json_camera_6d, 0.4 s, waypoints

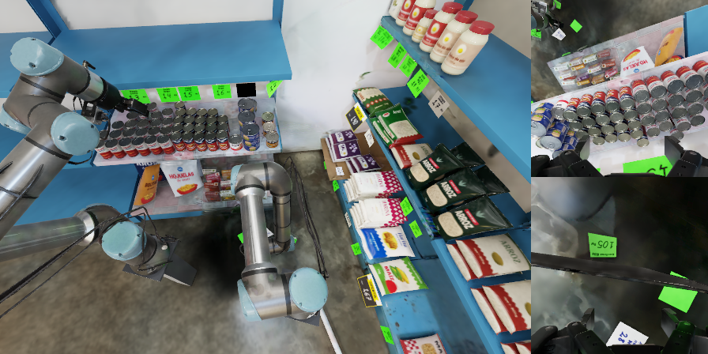R -53 396 1365, 0 50 87, -83 -48 28, 81. L -443 -222 758, 10 8 99, -98 -19 11, 88. Camera 1453, 0 -55 -84
{"right": {"position": [-0.053, 0.396, 1.365], "rotation": [-0.555, 0.721, -0.415, -0.832, -0.480, 0.280], "gripper": 0.081}, "left": {"position": [-0.443, -0.222, 0.758], "rotation": [-0.198, 0.979, -0.055, -0.975, -0.191, 0.113], "gripper": 0.088}}

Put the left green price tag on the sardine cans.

{"right": {"position": [-0.073, 0.508, 1.351], "rotation": [-0.554, 0.697, -0.455, -0.832, -0.466, 0.301], "gripper": 0.081}, "left": {"position": [-0.443, -0.222, 0.758], "rotation": [-0.198, 0.979, -0.055, -0.975, -0.191, 0.113], "gripper": 0.088}}
